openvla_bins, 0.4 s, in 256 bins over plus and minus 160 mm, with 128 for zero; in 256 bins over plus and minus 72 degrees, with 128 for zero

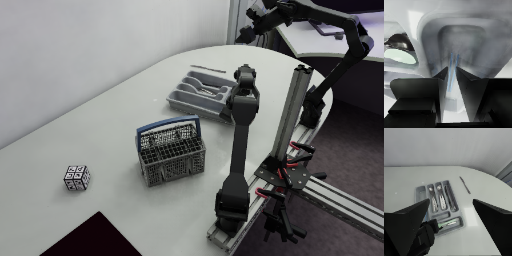R 213 -372 1137, -59 17 79, 64 -50 59, 86. L 151 -68 1224, -28 51 81, -39 71 -58, 14. Camera 788, 0 -75 -66

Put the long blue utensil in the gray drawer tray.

128 128 128 128 128 128 255 126 115 114 128 128 128 44
